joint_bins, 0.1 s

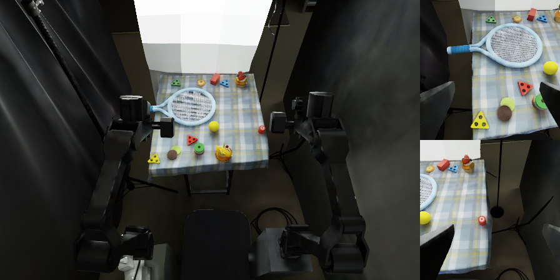R joints -1 70 74 -44 -1 1, 352 -254 284, 76 1 -64, -2 -100 -3, 86. L joints -5 72 71 -41 -1 -1, 361 219 260, 75 -5 -66, -7 -100 0, 86. Camera -132 23 927, 53 0 -85, -1 -100 0

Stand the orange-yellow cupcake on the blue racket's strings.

128 128 128 128 128 128 255 111 136 117 147 120 122 255
